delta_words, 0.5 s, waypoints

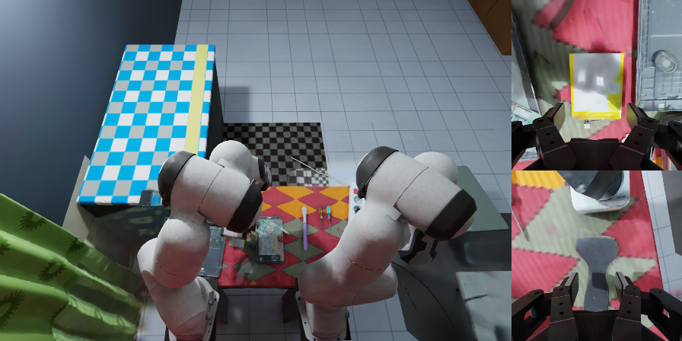R 392 1114 299, 0 100 0, 96 0 -27, 42. L -55 1130 363, 0 100 -2, -99 0 15, 69. Camera 1156, 1 87 49, 100 -1 0

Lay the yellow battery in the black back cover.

R right 0 tipaway 0 open 1 L down 11 away 1 tipaway 1 close 1
